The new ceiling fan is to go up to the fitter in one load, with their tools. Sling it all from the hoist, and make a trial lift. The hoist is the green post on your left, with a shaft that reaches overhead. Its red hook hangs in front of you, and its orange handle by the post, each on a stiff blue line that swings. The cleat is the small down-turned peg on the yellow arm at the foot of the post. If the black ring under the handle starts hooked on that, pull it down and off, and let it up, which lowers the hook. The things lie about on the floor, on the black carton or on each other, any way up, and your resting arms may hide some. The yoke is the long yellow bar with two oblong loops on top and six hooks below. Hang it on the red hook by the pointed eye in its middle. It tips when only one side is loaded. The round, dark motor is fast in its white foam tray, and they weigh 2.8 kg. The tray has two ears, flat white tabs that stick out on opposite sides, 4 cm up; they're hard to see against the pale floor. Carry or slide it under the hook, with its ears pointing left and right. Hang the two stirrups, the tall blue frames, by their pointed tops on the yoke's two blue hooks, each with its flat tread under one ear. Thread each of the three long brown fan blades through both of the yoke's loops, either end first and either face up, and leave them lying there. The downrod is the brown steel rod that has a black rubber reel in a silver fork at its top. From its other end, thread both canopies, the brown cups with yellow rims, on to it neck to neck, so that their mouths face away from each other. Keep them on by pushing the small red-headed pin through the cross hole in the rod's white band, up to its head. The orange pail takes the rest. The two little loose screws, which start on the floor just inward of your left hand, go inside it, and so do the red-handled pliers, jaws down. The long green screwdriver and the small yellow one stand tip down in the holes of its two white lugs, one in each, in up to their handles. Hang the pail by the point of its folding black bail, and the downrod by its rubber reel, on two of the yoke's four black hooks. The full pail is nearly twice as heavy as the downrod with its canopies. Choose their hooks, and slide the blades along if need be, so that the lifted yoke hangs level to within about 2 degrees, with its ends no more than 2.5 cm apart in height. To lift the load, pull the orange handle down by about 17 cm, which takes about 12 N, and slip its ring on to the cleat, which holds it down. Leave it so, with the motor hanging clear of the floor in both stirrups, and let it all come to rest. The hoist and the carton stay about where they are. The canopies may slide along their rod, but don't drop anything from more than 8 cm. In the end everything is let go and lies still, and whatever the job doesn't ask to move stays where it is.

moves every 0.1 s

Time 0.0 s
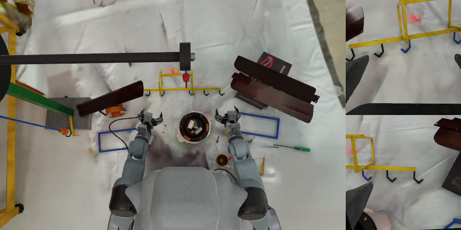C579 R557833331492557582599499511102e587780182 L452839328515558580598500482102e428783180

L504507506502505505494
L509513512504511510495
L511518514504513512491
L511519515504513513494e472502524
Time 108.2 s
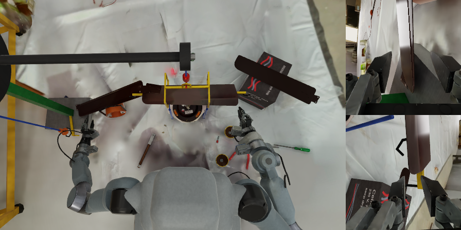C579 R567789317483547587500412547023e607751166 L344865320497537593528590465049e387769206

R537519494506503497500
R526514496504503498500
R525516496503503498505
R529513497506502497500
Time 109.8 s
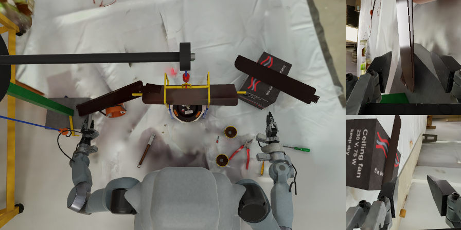C579 R608808315499522598494403522039e596754159 L344865320497537593528590465049e387769206

R532521507505504500500
R520515504502502500500
R520516506502502501500
R524516510504502501500
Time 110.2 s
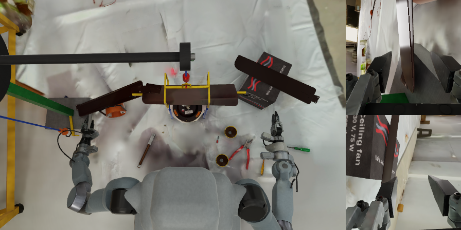C579 R619815318503516599495401516042e597760165 L344865320497537593528590465049e387769206

R531522511503503501500
R520515506
R520515507502502501508
R523517512504502502508
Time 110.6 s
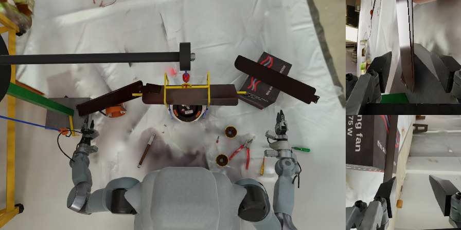C579 R626820320506512599497401513044e598765170 L344865320497537593528590465049e387769206

R530522514503503502505
R520516509501502501500
R520515509501502501500
R524518512503503502500
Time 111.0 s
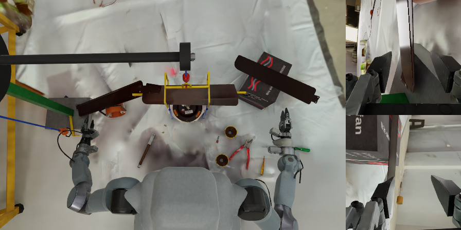C579 R637827325509508599499400508049e599772180 L344865320497537593528590465049e387769206

R530521514503504502500
R520516508502502502500
R520515509502502502508
R525519512502502502508
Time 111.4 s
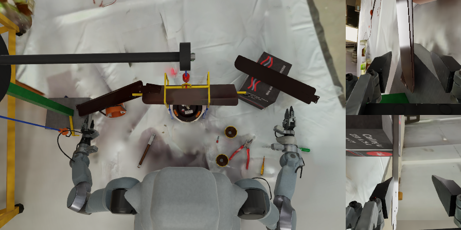C579 R646833329512504599502400504053e600777190 L344865320497537593528590465049e387769206

R528520514503503502505
R521515508502503501500
R517515506
R516513507501501501500
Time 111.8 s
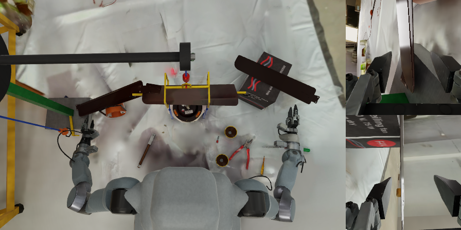C579 R654839333515501599504400501056e602780201 L344865320497537593528590465049e387769206

R516510508502502501500
R512509505
R510508503500501501500
R509506503
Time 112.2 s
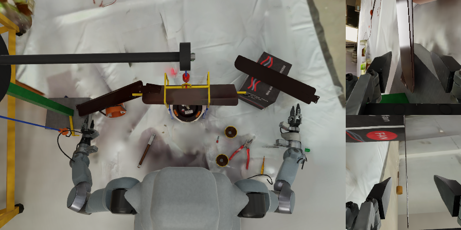C579 R659842335517500599505400499056e602781209 L344865320497537593528590465049e387769206

R507505504501501501500
R507504504
R506504503
R506504502501501501500
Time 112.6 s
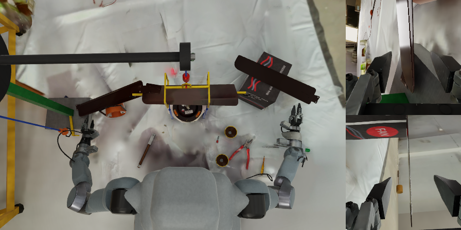C579 R661843336518499598505400498056e603782214 L344865320497537593528590465049e387769206

R505503502
R502502501
hold
hold
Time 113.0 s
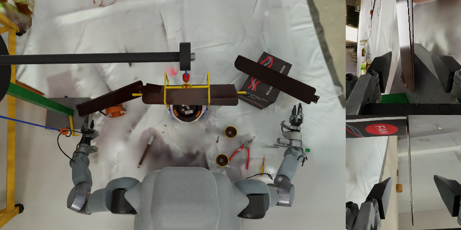C579 R662844336518499598506400497056e603782217 L344865320497537593528590465049e387769206

hold
R501500514
R503500528
R503498522
R505499518
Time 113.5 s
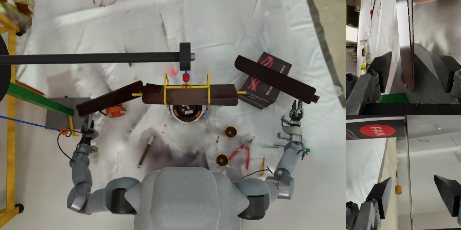C579 R663843344518498598506400497056e603782224 L344865320497537593528590465049e387769206

R504502517
R504498521
R504499513
R503501509
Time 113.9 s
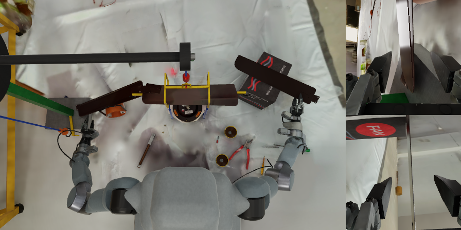C579 R664844350518498598506400497056e603781233 L344865320497537593528590465049e387769206

R503501509
R503499510
R503500508e501497510
R502501506e501497509
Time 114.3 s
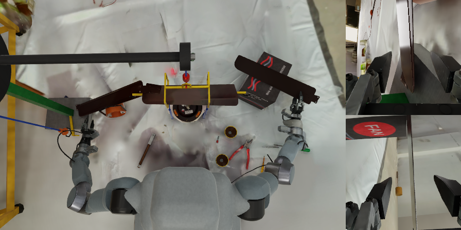C579 R664844354518498598506400497056e603779241 L344865320497537593528590465049e387769206

R502501507e500497510
R503500507e500496512
R503500506e500497508
R502501502499501500460e500501498
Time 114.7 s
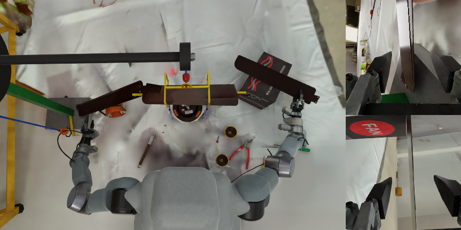C579 R665844356518499598506400497051e603777247 L344865320497537593528590465049e387769206

R501501500499501500460e500503491
R500499500500501500460
R499497501501500500474e500500501
R500498501501500500487e500498506
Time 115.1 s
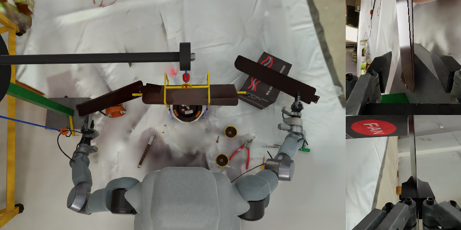C579 R665844356519499598506400498002e603778244 L344865320497537593528590465049e387769206

hold
hold
hold
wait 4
R500486500
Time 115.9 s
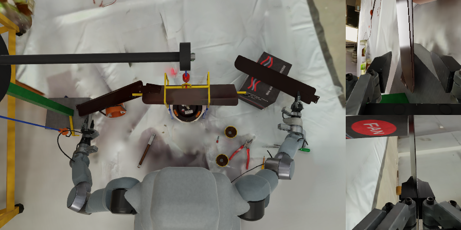C579 R665844356520500598507400499002e604778243 L344865320497537593528590465049e387769206

R500473500
R495459499503497499499
R491452502505496500499
R487452496505495502499
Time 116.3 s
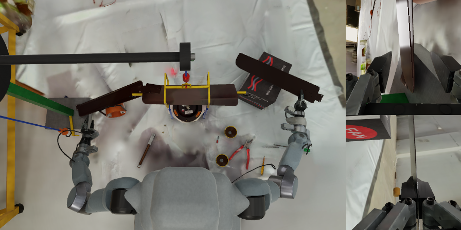C579 R664832355517499598508400497002e606780223 L344865320497537593528590465049e387769206

R482450491506493504499
R478447489507491504499
R477446488507491503499
R477447486505490501499e520477465
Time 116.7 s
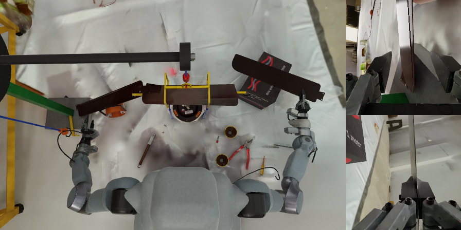C579 R657815351508492599514401491002e608777210 L344865320497537593528590465049e387769206

R477447486503489499499e525470466
R475449486500489495499
R475449485499489494499
R478447485499489492499
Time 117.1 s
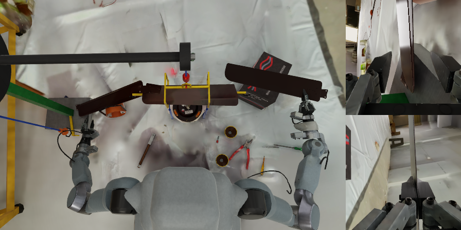C579 R649796344494492599511401493002e617764196 L344865320497537593528590465049e387769206

R478446486498488491499e529447477
R478447485497488490499e529441480
R477450485496488489499
R485470490498493494499
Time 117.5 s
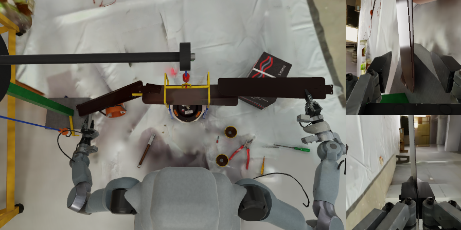C579 R641775338476500597497400499002e627744187 L344865320497537593528590465049e387769206

R494487497
hold
hold
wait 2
R493501501492501500499
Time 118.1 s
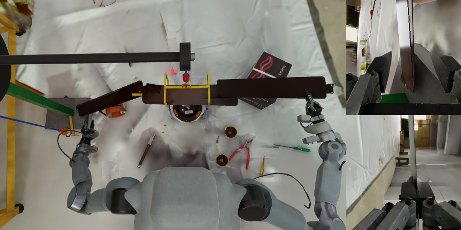C579 R640774338476503597496400502002e628741186 L344865320497537593528590465049e387769206

R486505501484501499499
R479502501482500498499
R478501502482500498499e509471499
R473500501489499499499e505481499
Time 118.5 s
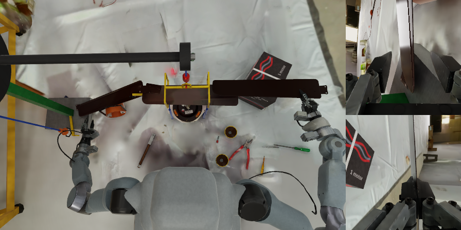C579 R635777338478526594497403525002e630732184 L344865320497537593528590465049e387769206

R466498500495499499499
R463502498
R461499499
R471500499
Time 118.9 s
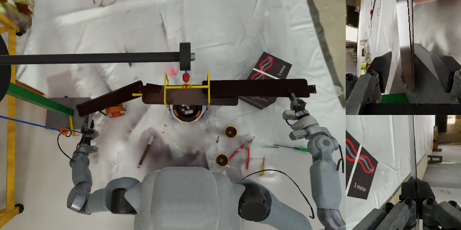C579 R620777339478530593496405529002e629731182 L344865320497537593528590465049e387769206

R471501498
R468502499
R463502498e496508497
R463500498e496510498
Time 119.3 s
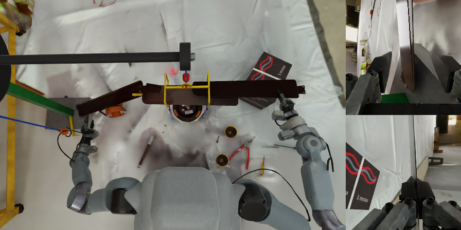C579 R608778338478530593495405530002e628732181 L344865320497537593528590465049e387769206

R462499499
R460499499
R460500498
R460499499
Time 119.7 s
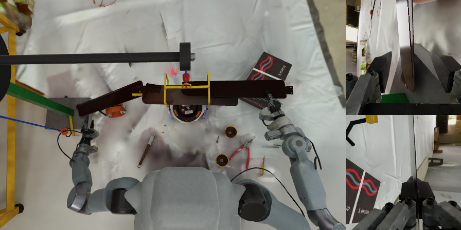C579 R594778338479530593496405530002e628734182 L344865320497537593528590465049e387769206

R461499499
R461499499e501508509
R460500499e501510511
R460499498
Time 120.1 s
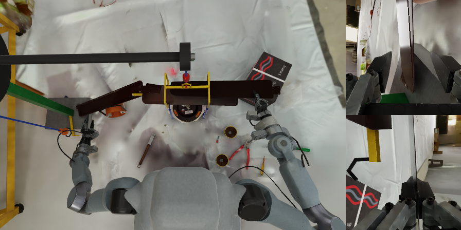C579 R579779338479530593496405530002e630736186 L344865320497537593528590465049e387769206

R461499498
R460500498
R461500498
R461499498
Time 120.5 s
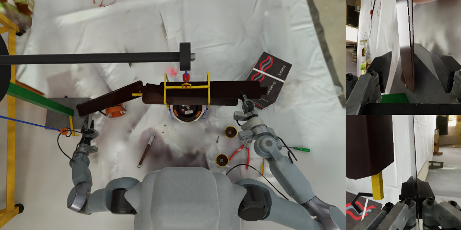C579 R565780338478530593496405530002e632739194 L344865320497537593528590465049e387769206

R461499499
R463499499e492528515
R468500499496499501499e489531513
R475500500493500501499
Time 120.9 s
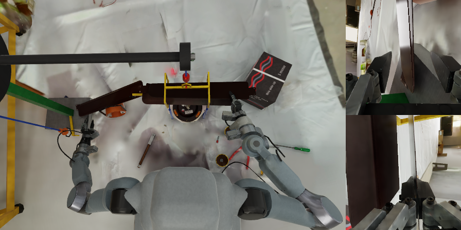C579 R552781338478535591496406535002e630748201 L344865320497537593528590465049e387769206

R480496501495499500499
R483497501493499500499e490523515
R487500501491500500499e487526515
R489496503493501500499
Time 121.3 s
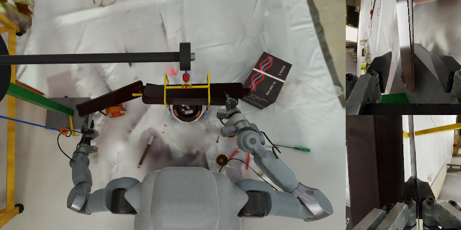C579 R547782338478544587496411545002e627756207 L344865320497537593528590465049e387769206

R493496502496500500499
R493497502496500500499e488518508
R494501501494500500499e484524511
R492499502493500500499
